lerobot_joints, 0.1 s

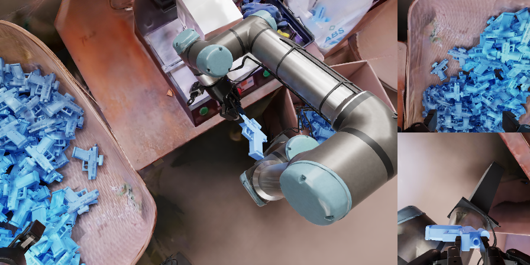R joints 78 -95 117 -66 -101 -225, 222 -268 655, -73 -4 -68, 43 -80 -42, 30. L joints 71 -125 112 -102 -81 -15, 376 362 869, 45 2 -89, 2 100 3, 88. Camera 134 23 1587, 16 -17 -97, -73 -68 0
{"right_j1.pos": 78.0, "right_j2.pos": -95.0, "right_j3.pos": 116.5, "right_j4.pos": -65.6, "right_j5.pos": -100.8, "right_j6.pos": -224.7, "right_grip.pos": 34, "left_j1.pos": 71.2, "left_j2.pos": -125.3, "left_j3.pos": 112.3, "left_j4.pos": -101.9, "left_j5.pos": -80.7, "left_j6.pos": -15.2, "left_grip.pos": 100}

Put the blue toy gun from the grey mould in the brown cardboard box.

{"right_j1.pos": 68.0, "right_j2.pos": -109.1, "right_j3.pos": 130.0, "right_j4.pos": -74.7, "right_j5.pos": -90.8, "right_j6.pos": -236.5, "right_grip.pos": 0, "left_j1.pos": 71.2, "left_j2.pos": -125.3, "left_j3.pos": 112.3, "left_j4.pos": -101.9, "left_j5.pos": -80.7, "left_j6.pos": -15.2, "left_grip.pos": 100}
